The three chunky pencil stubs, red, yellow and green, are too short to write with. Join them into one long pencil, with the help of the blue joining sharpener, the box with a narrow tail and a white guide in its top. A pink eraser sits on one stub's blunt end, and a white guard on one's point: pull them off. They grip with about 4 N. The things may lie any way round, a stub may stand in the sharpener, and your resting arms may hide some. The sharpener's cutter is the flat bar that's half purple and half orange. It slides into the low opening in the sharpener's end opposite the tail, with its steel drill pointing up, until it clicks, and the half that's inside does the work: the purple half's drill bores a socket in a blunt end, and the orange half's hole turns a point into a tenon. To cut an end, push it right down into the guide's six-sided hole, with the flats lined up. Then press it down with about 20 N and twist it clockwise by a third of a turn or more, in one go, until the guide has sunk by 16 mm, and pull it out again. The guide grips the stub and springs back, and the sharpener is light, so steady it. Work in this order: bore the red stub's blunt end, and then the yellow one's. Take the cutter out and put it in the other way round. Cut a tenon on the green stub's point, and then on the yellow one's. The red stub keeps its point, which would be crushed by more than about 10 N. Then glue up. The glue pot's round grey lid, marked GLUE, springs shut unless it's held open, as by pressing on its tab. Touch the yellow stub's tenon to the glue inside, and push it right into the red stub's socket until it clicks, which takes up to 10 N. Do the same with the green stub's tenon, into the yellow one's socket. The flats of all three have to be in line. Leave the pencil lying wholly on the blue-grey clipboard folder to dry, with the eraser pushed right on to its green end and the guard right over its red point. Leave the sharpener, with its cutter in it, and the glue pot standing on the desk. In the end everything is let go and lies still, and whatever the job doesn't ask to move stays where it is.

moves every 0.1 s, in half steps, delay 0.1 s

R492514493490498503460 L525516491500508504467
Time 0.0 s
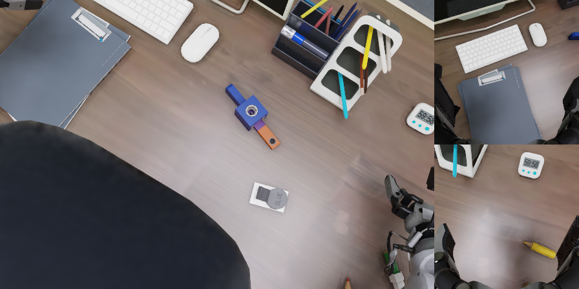C580 R591689266522560577597498474121e526682166 L414653351567558547558498419121e359660258

R484530484480496504460 L550530482502518508467
R481534481477494503460 L565538476501522511478e473472501
R487522489486496503460 L542524486501514506495e462460498
R485522490486496503468e530484475 L539530483499514510500
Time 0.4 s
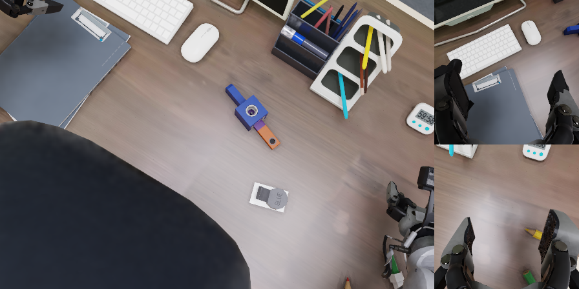C580 R588695263518569570597498477071e528681165 L423658349569560541550502413089e357658259

R482530484480496504482e540480469 L549538480499518512500
R479540477474494503494 L562540476502522512500
R486526487483494502500 L543524483501514506500e485478515
R486526487484496504500e536478478 L544522485501516506500e484474520
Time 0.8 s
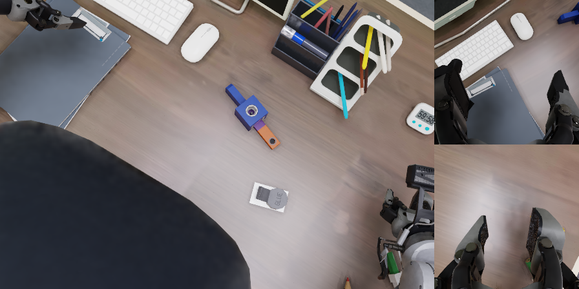C580 R585700260515578561598498479046e534678161 L432664345569565533539505408089e354654261

R486530483480496504500e547470472 L550534482501520511500
R482538476474492503500 L560540477501522511500
R487526484483494502500 L540524485501514506500
R488522486485496501500e539472483 L542524486501514506500
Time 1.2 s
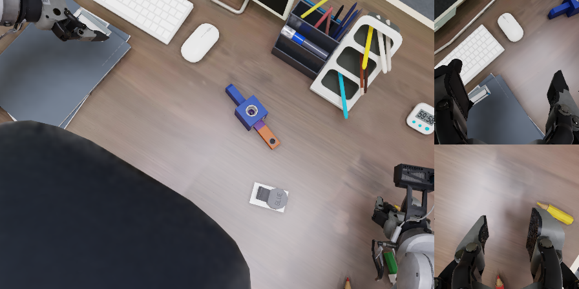C580 R582706257511586550598498483046e541674158 L442670342568569525527508404089e353650267

R484528479480496504500e550464480 L551532486503518510500
R484534470474494503500 L563538477501522511500
R491522480482496501500 L540524485499514507500
R490520481485498501500e538470491 L541524487502514508500
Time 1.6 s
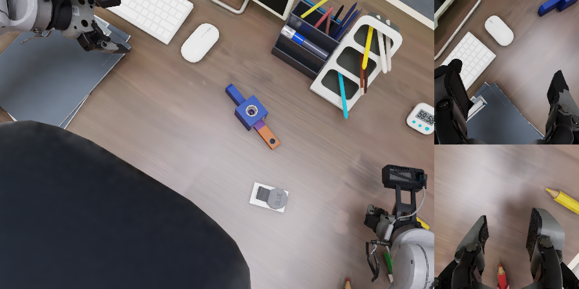C580 R579711253507592539599498486046e548669156 L451676338566573518515510402089e355649274

R487524473480498504500e547460490 L551530486503518510500
R489530463474494503500 L563536477501522511500
R493518479482496501500 L541522487501514506500
R490516478483498502500e532470501 L541522487501514506500
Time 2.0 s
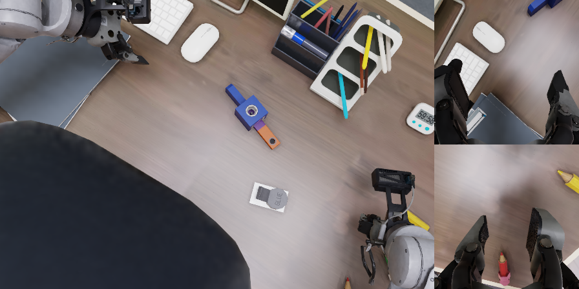C580 R577716247504597526599499488046e554664156 L461682335563577511503512401089e360650281

R490520469479498503500e540462499 L551532486501520511500
R492524456475496500500 L564536479502524512500
R495514473485496501500 L543520488501514506500
R491514471483498502500e534462500 L542520486501516506500
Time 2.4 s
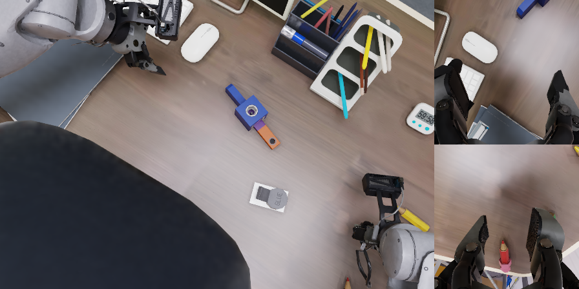C580 R574720241502599513599499489046e560659156 L470688332559581504489513401089e369653288

R491516457476498502500e548444504 L550530482501522511500e548502538
R496518447473496501500 L560532477501524511500e555498543
R498514442473496501500 L558532480504526512500
R494514435471498502500 L561536478503528514500
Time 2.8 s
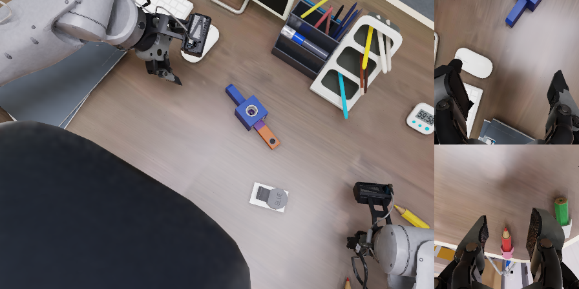C580 R571723233499600498600500491046e566651157 L480694328553585496474512404089e378654294

R497512440473498501500 L555530479502522512500
R501510438472498499500 L553526480502524512500e559482541
R497510431470498500500 L555530479503528514500e563472545
R501508443475498500500 L544524485502524512500
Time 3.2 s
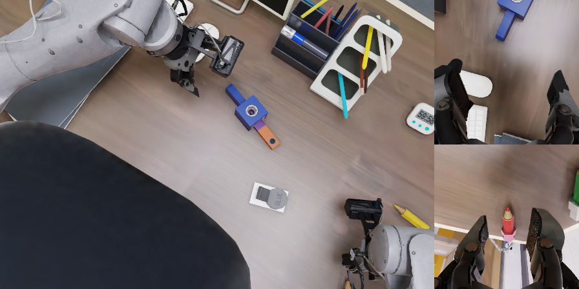C580 R569726221498598478600501492046e572642160 L490701323543589489456510411089e391654300

R501508443475498500500 L545524482502524512500
R497510436470498500500 L548530483503526514500
R499508444475498500500 L544524481501522511500e562474526
R505500477490500499500 L545524482502522512500e564464526
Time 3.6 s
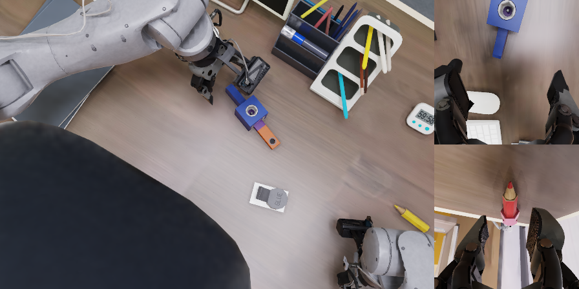C580 R568729208497592460600501494046e576635164 L499707319533593483440507420089e405651304

R504498498 L541526487505526513500
L542522482503524510500
L527524495503516510500
Re506486511 L516526500505510509500
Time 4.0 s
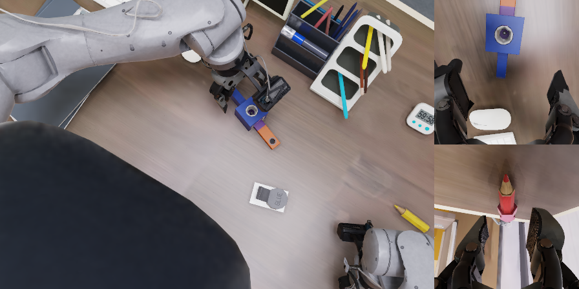C580 R568729206497591458600500493046e577633165 L508712315523595479428503431089e417643309

Re507482512 L512524501504508507500
R504498500 L512520496502508504500e530468509
R504498503 L508514502502506504500
L505512504502504504500
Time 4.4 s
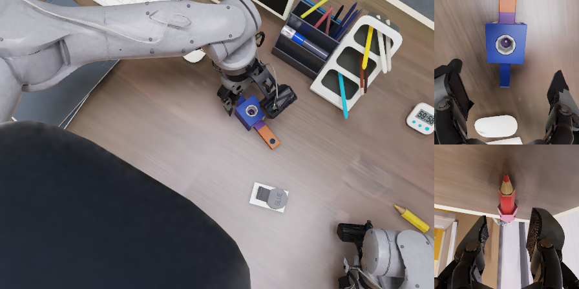C580 R568729206497591458600500493046e578631166 L510716314519596479424501435089e424637311

L507510501502504504500
L506510499
Re506486511 L506508499501504502500
Re507484512 L504508500e518476504
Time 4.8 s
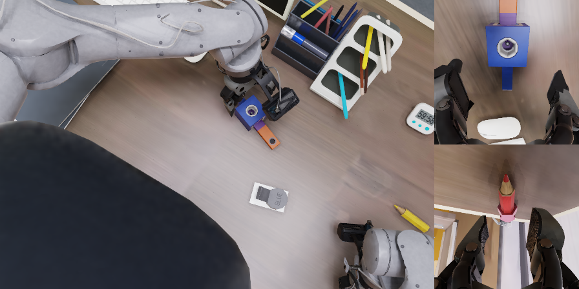C580 R568729206497591458600500493046e578630166 L512718314517596479423500437089e427635311

R504498503 L504506503503504501500
R502498504 L502504504
hold
hold
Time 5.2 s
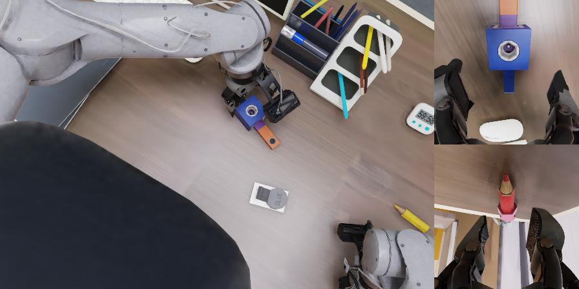C580 R568729206497591458600500493046e579629168 L512719314516597479421500438089e429633311

hold
R498522492 L503520496500498500500
R496544484 L505540493
R495556473 L506552485
R495556471 L507554487500498500500e525508487
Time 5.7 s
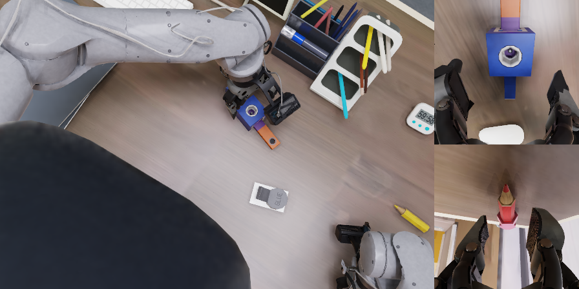C580 R568734205497591459600500493046e579630168 L513724314516597480422500438089e431634310

R497534479 L507554487e527504487
R498512488 L503552494
R500502500500500500460 L504530498501500502460
R500502500500500500460e503494510 L500512496501500502460
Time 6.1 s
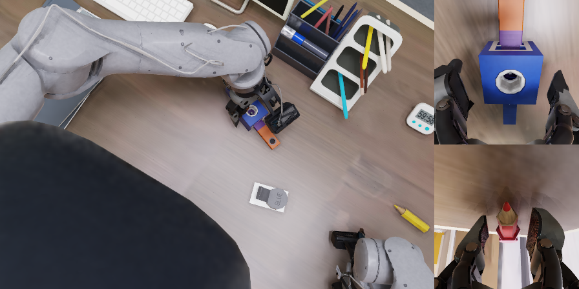C580 R568739202497591458600500493040e578632169 L515734311517597480422500437083e435637307

R500502500500500500466e503494510 L500500500500500500460
R503500501499498498480 L500500500500500500460
R503500501499500498480 L500500500500500500460
R501500502500500500480 L500500500500500500460
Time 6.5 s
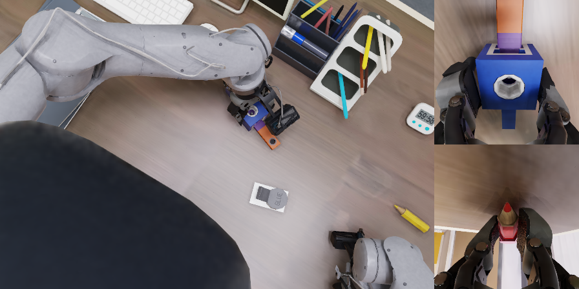C580 R567739202497591458600500493021e579631170 L515735311516597480422500437062e436637307

R501498502 L500498500
R501496502 L498496501
R498468513 L482484487500498500490
R495442523 L467472472500496500490e455466531
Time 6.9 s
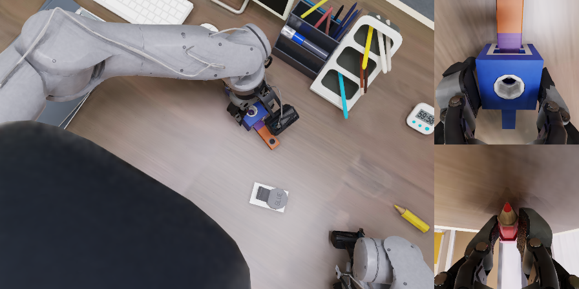C580 R567738202497590457600500493021e579630169 L514734311516597480422500437062e435637307

R496432534504498500490 L463466465499496498490e450462534
R488440541508494502490 L452478462500498500490
R479448545510490506490 L446492454500496500490
R475452550510488506490e508478514 L442498447498494501490
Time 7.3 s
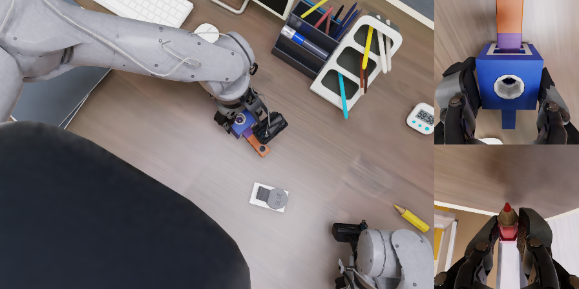C580 R565727208497591459600502496021e580627168 L506730304517597481425501434062e425632313

R486470533506492503490e506480515 L462500464
R481480536509488504490 L466500462
R468482542513484507490 L463498452500496500490
R458478552516480509490 L451500435498494501490
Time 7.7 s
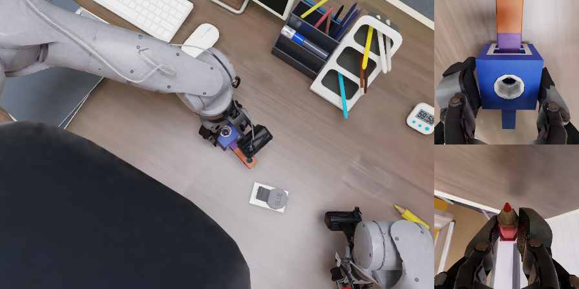C580 R560721215496593464600505504021e580624171 L498730296518597482427501432062e417632314

R474484537510488506490 L470500457
R476484536510488506490 L475500454498498501490e475516495
R467482545512484509490e504484525 L473498446500494500490e471522493
R459478554515480510490e506482531 L466498425
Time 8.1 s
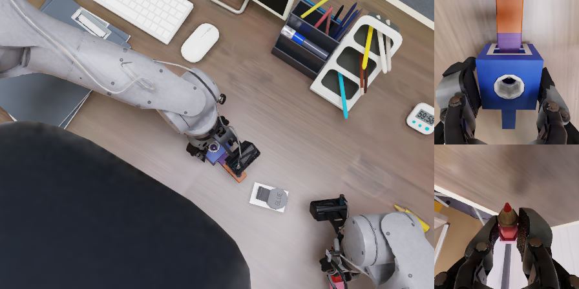C580 R554718223494596471598510514021e581624173 L491730287518597483429500429062e412633314

R480486534509488504490 L481498453
R477486533510488506490 L484498454498498501490
R467484540514484508490 L479498445500494500490
R462480548514482508490 L474498430497496499490
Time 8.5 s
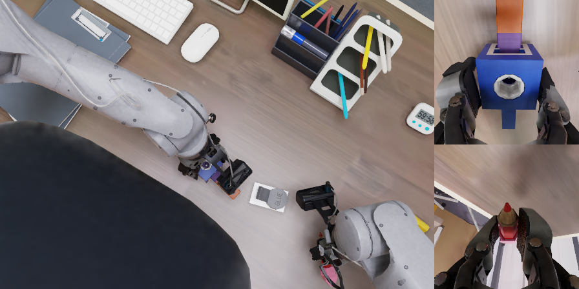C580 R548715230491597478596514525021e581622177 L487730277518597483432500427062e408636313

R473484535510488506490e502486524 L480500450
R478486530509490504490e503482521 L490508473e493520490
R482488526506490503490 L495512487e494520489
R482490526506490503490 L498512488500498500490
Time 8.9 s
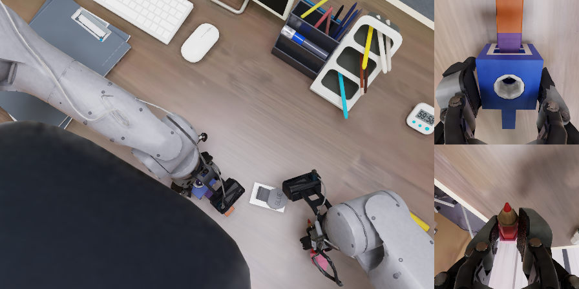C580 R543712237489598484593516534021e582620181 L484731268519597482432499426062e407639312

R486492521506492503490 L498510492
R488492520506494503490 L499508494
R490492515504494503490 L499508494
R491494512504496503490e500486513 L500506496
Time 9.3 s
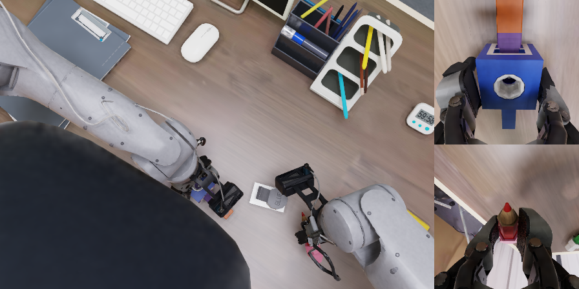C580 R540710240487598487591517539021e582619184 L483733267519597483433500426062e407641311

R492494511e500484513 L500504496
R496496509503496501490 L500504496
R494496510 L500504496
R493496508503496501490 L500506496
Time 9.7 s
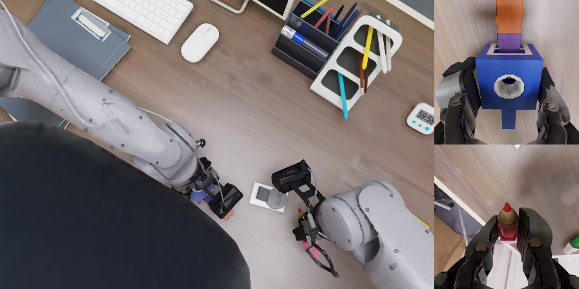C580 R538710242486598489590517541021e582617185 L483733266519597483433500426062e407642311

R497498506507454505490 L501504497
R498498505515412510490
R501500502516400509490
R502500499515400510490
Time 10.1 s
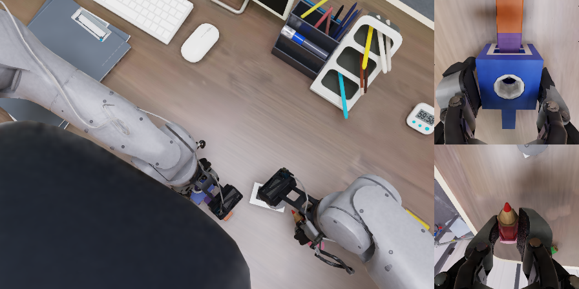C580 R538709243485598490564517575021e582617186 L483734266519597483433500426062e407642311

R501500497515398510490
R503500501515400510490
R499500498515402510490
R499500498515402510490
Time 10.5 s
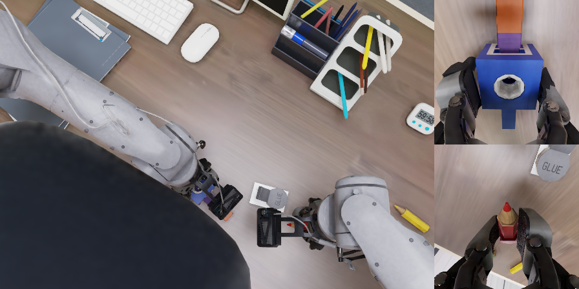C580 R538709244485598491497509600021e582616187 L483734266519597483433500426062e407642311

R511496492515384506490e481376565
R517494486515364506490e474382564
R517494477515348506490e466388564
R519494467513336507490e463394561
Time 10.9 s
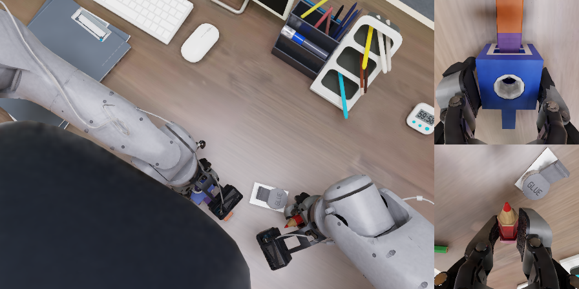C580 R536710248483598497451494587021e580603194 L483734266519597483433500426062e407642311

R523496458503370501490e468420547
R527496453495412496490e478446530
R525498471494462494490e489472513
R508498493498492496490
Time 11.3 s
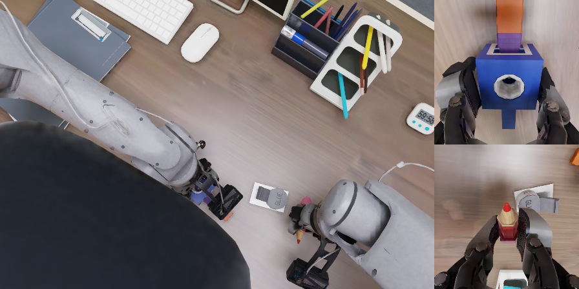C580 R538709244485598491410489541021e576592201 L483734266519597483433500426062e407642311

hold
hold
hold
hold
L500500500500498500527
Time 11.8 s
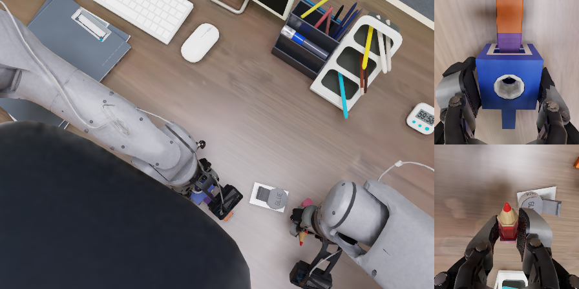C580 R538709243486598490409491540021e576591201 L483734266519597483433500426062e407642311

L500500500500498500527
L497500499500500500523
L497500499498500501506
hold
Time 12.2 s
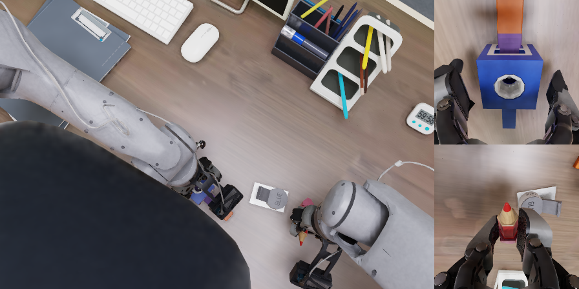C580 R538709243486599490409491540021e576591201 L483734266519597483433500425087e407642310

hold
hold
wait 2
L498470501
L499440503498498501500
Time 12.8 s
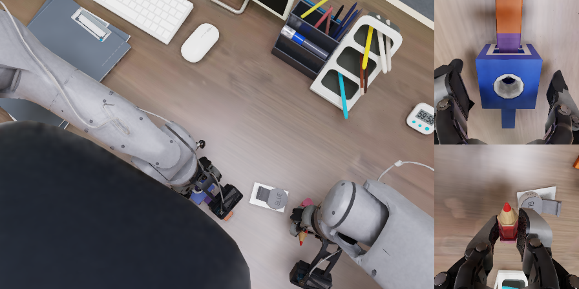C580 R538709243486599490409491540021e576591201 L483733265518597482434499425087e407642311

L506422503
L506450503
L505462509491486500500e478494501
L501460515481472503500e465496498
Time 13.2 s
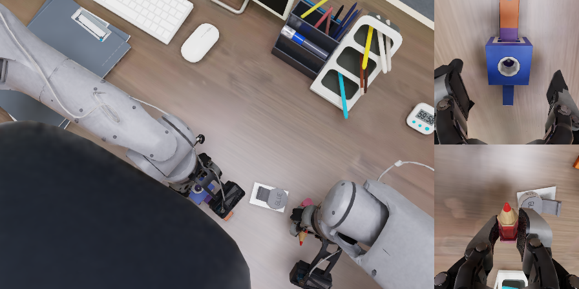C580 R538709243486599490409491540021e576591201 L483722266519596480436497424087e404638313

L506462519477468503500
L504472516477470503500
L503482519477468503463
L504484520477466503463
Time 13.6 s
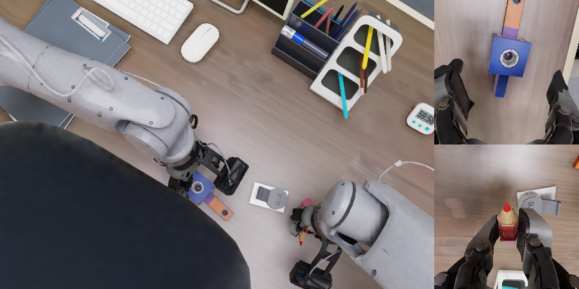C580 R538709243486599490409491540021e576591201 L483716268521593469453481413082e398637312

L504486520477468503474
L504486520477468503493
L503486519477468503500
L503486519477468503500
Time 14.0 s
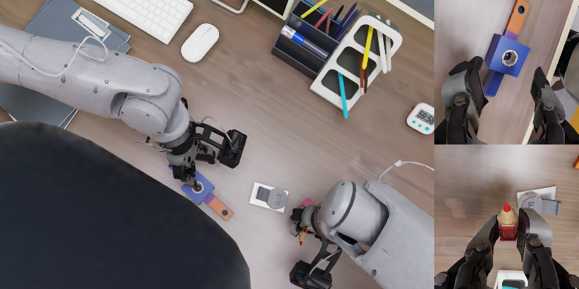C580 R538709243486599490409491540021e576591201 L484712271527587459475465410051e392636311

L502486520477468503500e471510488
L502486520476468506500e472512486
R487494518505494504490 L502486520475468504500
R472486536511488508490 L503486519475470504500
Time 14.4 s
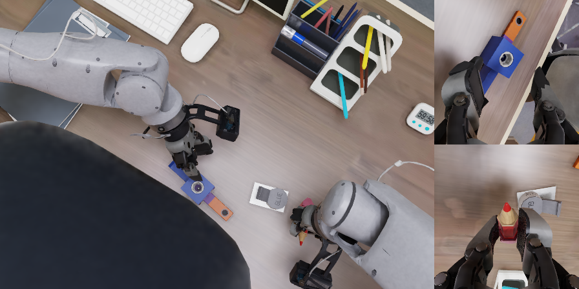C580 R538709244485598491408490539021e576591201 L485709275535580451496449414051e387637309

R466482546514484508490 L503486521475470504500
R465482544514484508490 L505486522475470504500
R465484544512484509490 L503486526475470504500
R465484544512484509490 L502486524473472505500
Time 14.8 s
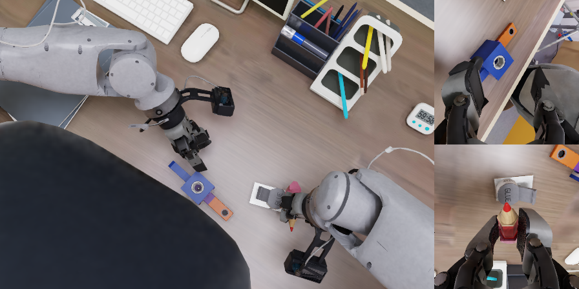C580 R531705252480598498406481528021e575590204 L486706278544571445515434426051e383638308

R466484546513484507490 L503486526472472504500
R465484544513484507490 L505486527472472504500
R465484544514484508490 L505486529471474505500
R465484544512484509490 L505484529470474503500
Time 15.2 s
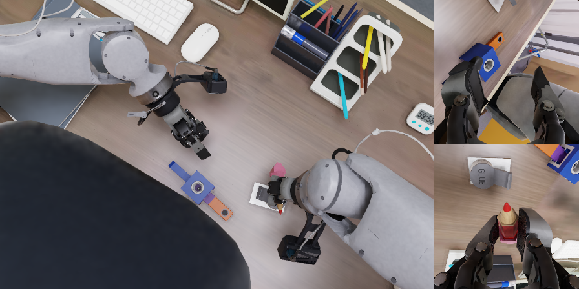C580 R524702261474597504405474515021e573590208 L487702283554561441530421446051e380638306

R465482544512484509490 L504484532470476503500
R465482544514484508490 L502484533468478504500
R465484544514484508490 L504484537467480502500e501522490
R463484545512484509490 L507484537466482500500e505526488
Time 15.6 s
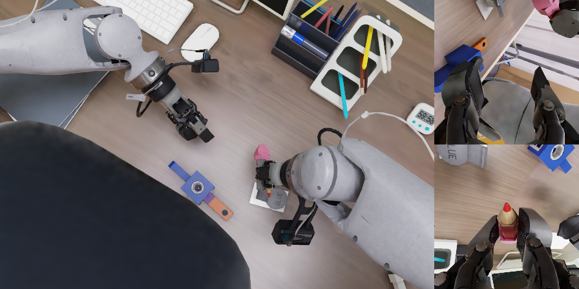C580 R517698270468594509405467501021e572590211 L488698289563548439538412471051e379639305

R463484545512484509490 L509482538462484498500
R465484544514484508490e494516519 L509482543462486498500
R467486540511486508490e496518518 L509484541467488498500
R471488534508488507490 L507486535471490497500
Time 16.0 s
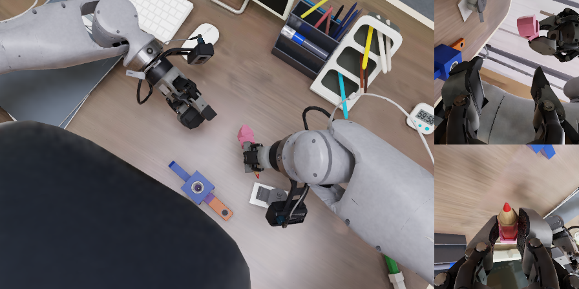C580 R510694279461591513408462487021e570592215 L489694297570530435539408499051e382644304

R477490529507490505490 L505490527478494496500
R488496516505494504490 L504496516487498498500
R491496512504496503490 L504496512490498499500
R489496513504496503490 L504492512487496498500
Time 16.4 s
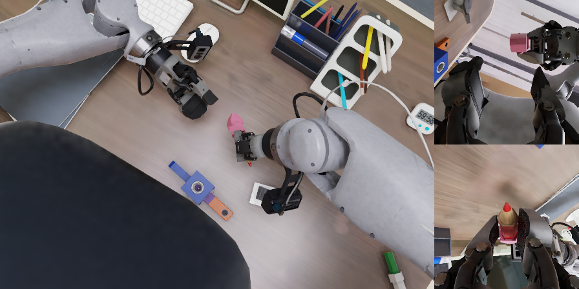C580 R506693284457589515410460480021e569593218 L490692302573520435537408513051e385646304

R488496516505496504490 L503492514487496498500
R491498512504496503490 L501496511490498499500
R492498511 L502496508493498499500
R491496509502496504490 L504496507493498499500
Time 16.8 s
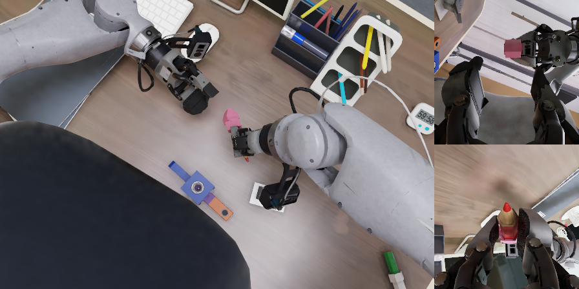C580 R504692286455588516412459477021e569594219 L491691305575514435535409521051e387648303

R493498508 L503496505493500499500
R495500507503498501490 L501498506493500499500
R495498507 L501496506493498499500
R496500505 L502496504
